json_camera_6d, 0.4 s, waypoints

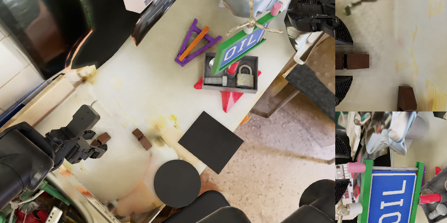R 298 -228 793, -58 -34 74, -68 70 -21, 29. L -212 91 1032, 29 1 96, 70 68 -22, 43. Camera 1040, 0 -31 -95
{"right": {"position": [0.298, -0.228, 0.793], "rotation": [0.447, 0.623, 0.642, -0.677, 0.705, -0.212], "gripper": 0.029}, "left": {"position": [-0.212, 0.091, 1.032], "rotation": [0.650, -0.735, -0.192, 0.701, 0.678, -0.222], "gripper": 0.043}}

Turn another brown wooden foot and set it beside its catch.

{"right": {"position": [0.298, -0.228, 0.794], "rotation": [0.448, 0.622, 0.642, -0.678, 0.705, -0.211], "gripper": 0.032}, "left": {"position": [-0.209, 0.092, 1.040], "rotation": [0.653, -0.733, -0.190, 0.698, 0.680, -0.226], "gripper": 0.000}}
